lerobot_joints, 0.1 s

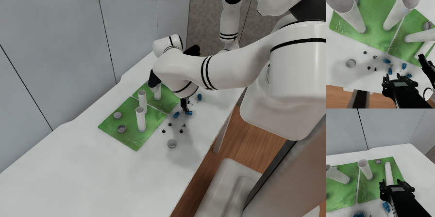R joints 102 115 -39 87 38 -50 -2, 396 -144 60, 63 -11 -77, -18 -98 0, 55. L joints -68 -118 121 49 -67 -74 -73, 290 -32 67, -15 -24 -96, 43 -89 15, 37. Camera 22 571 747, 37 -57 -73, -84 -54 0
{"right_j1.pos": 102.0, "right_j2.pos": 115.3, "right_j3.pos": -38.9, "right_j4.pos": 87.3, "right_j5.pos": 37.6, "right_j6.pos": -50.0, "right_j7.pos": -2.2, "right_grip.pos": 88, "left_j1.pos": -68.0, "left_j2.pos": -117.8, "left_j3.pos": 121.3, "left_j4.pos": 48.5, "left_j5.pos": -66.9, "left_j6.pos": -74.0, "left_j7.pos": -73.3, "left_grip.pos": 60}

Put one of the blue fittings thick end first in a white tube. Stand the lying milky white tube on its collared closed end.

{"right_j1.pos": 101.0, "right_j2.pos": 115.5, "right_j3.pos": -39.2, "right_j4.pos": 85.3, "right_j5.pos": 38.2, "right_j6.pos": -49.1, "right_j7.pos": -3.2, "right_grip.pos": 88, "left_j1.pos": -68.1, "left_j2.pos": -118.5, "left_j3.pos": 121.4, "left_j4.pos": 47.0, "left_j5.pos": -66.8, "left_j6.pos": -73.0, "left_j7.pos": -72.5, "left_grip.pos": 59}
